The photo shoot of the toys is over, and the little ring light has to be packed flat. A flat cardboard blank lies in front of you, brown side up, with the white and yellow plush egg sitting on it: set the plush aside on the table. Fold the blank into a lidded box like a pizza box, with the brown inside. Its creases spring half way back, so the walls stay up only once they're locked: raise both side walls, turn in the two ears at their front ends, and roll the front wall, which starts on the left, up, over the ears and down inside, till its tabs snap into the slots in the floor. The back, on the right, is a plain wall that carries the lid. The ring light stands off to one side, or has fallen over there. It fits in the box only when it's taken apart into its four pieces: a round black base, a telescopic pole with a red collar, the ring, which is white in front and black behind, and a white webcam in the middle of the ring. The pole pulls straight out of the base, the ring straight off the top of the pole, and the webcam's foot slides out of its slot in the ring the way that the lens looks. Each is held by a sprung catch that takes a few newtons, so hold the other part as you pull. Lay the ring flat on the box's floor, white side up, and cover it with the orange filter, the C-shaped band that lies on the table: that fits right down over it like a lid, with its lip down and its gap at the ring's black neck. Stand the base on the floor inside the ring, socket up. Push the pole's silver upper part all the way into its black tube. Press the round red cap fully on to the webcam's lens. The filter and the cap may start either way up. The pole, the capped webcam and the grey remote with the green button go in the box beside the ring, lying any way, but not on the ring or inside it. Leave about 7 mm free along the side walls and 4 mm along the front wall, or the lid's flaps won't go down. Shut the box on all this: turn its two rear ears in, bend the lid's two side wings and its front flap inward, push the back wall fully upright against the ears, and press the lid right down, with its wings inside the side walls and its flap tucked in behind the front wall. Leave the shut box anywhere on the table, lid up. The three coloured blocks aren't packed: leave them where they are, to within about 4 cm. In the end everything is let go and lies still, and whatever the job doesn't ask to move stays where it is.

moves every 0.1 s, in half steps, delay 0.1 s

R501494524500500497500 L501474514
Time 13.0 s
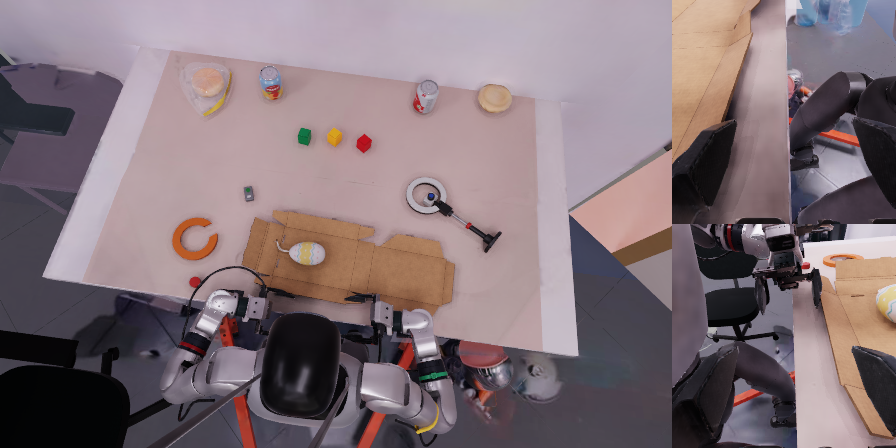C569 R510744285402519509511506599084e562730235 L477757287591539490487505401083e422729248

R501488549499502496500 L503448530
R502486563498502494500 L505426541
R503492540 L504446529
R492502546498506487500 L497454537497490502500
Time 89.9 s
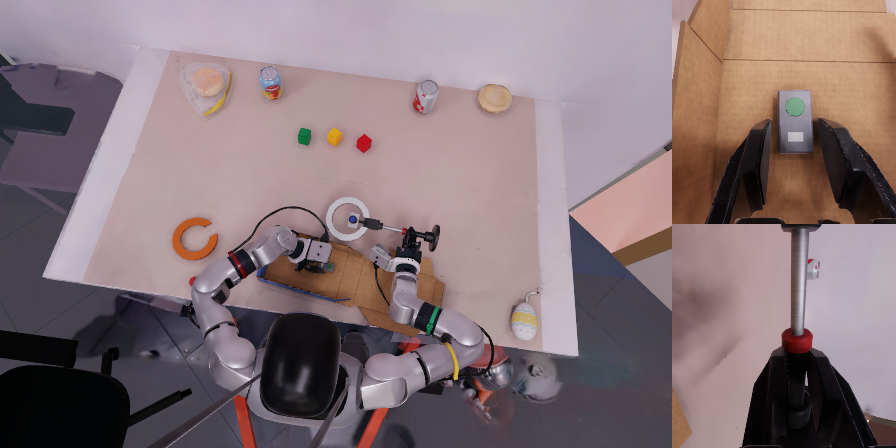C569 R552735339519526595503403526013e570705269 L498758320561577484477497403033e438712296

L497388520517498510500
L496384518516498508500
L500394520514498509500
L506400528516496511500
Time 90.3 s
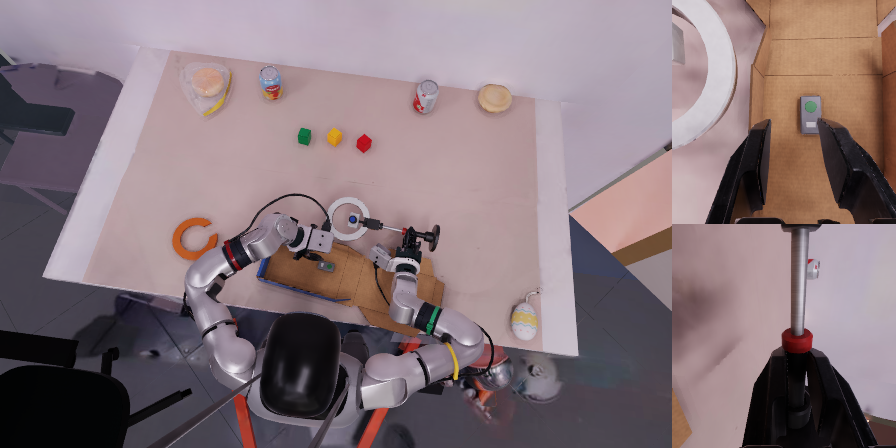C569 R552735339519526595503403526013e570705269 L497740325556583494478508403033e438701299

L525420544518494511508
L540438557521494515508
L536468558518492514513
L521482552513490510510
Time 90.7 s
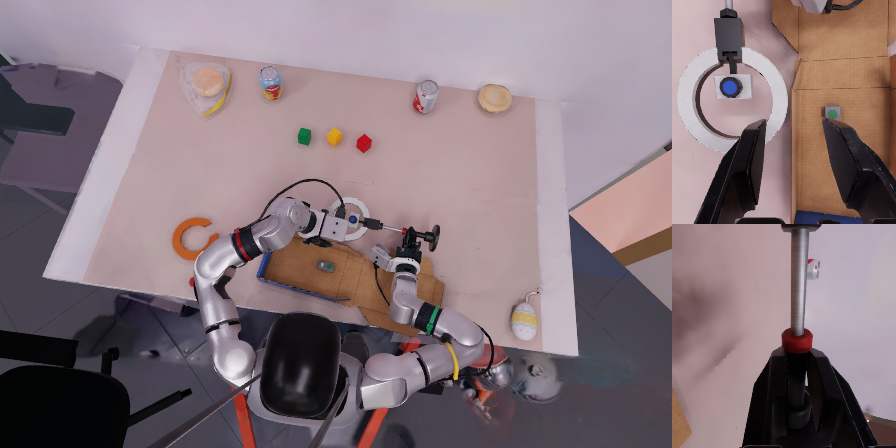C569 R552735339519526595503403526013e570705269 L504725331550586503476517404042e446692302

L511492539510494507505
L513492530509496506500
L509492526508496504500
L508492521505498504500
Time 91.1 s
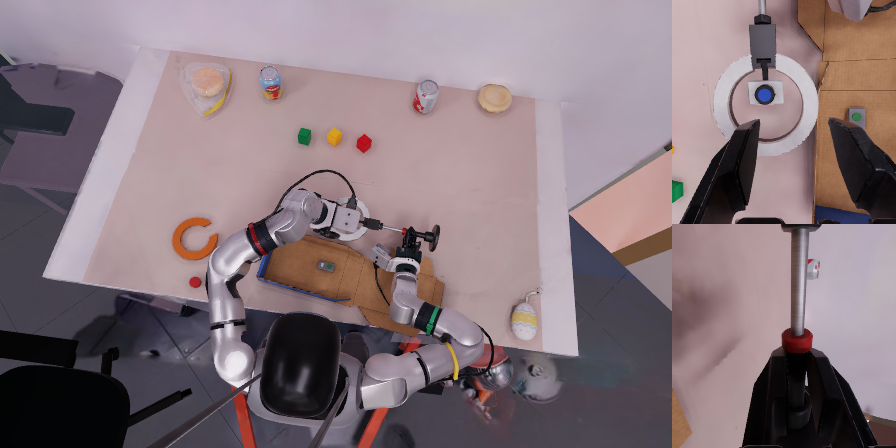C569 R552735339519526595503403526013e570705269 L508724337546588509478521405049e453689303

L505492521505498504500
L504492519508498504500
L506494518508498504500
L505494516507498502500
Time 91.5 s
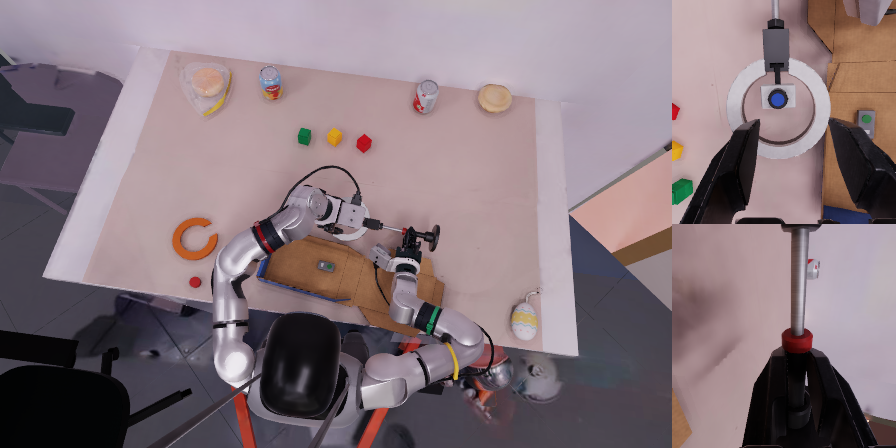C569 R552735339519526595503403526013e570705269 L510723339545589511478523405049e457688303

L502496513
L497496510
L498498507
L498498507
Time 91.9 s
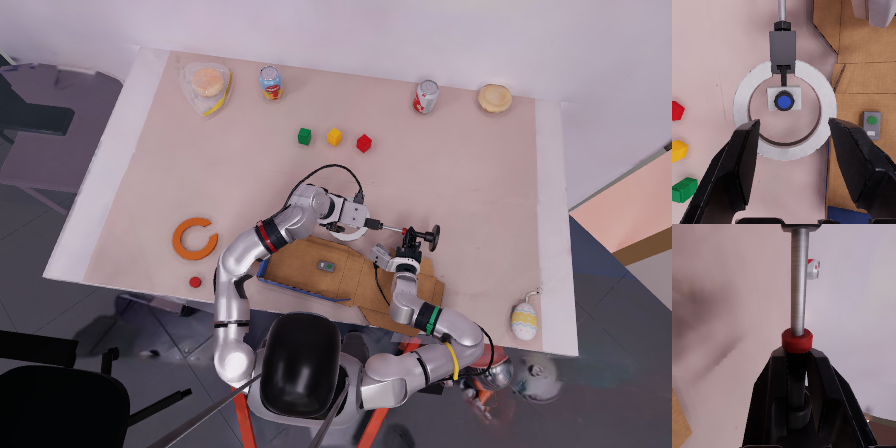C569 R552735339519526595503403526013e570705269 L511723340545589513479524405049e458688303

L498496507
L498498507
L498498504
hold
hold
